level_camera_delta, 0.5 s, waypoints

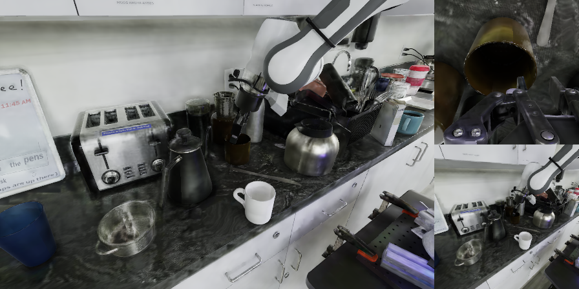R 50 321 608, -28 96 10, -32 0 -95, 32. Camera 434, -1 49 87, 100 3 0

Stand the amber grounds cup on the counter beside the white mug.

R496555500500500501500
